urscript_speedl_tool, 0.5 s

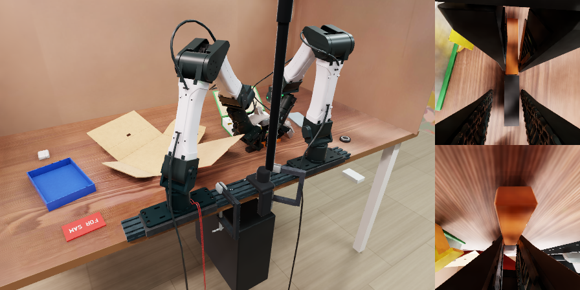R 183 550 989, -43 86 -29, 54 -1 -84, 19. L 136 550 967, 42 88 21, 54 -6 -84, 43. Camera 565, 0 49 87, 100 0 0

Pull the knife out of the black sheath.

speedl(in_tool([0.002, -0.004, 0.001, 0.02, 0.00, 0.01]), a=5) # right
rq_move(255) # right
speedl(in_tool([-0.026, 0.014, 0.007, -0.01, -0.08, -0.04]), a=5) # left
rq_move(229) # left
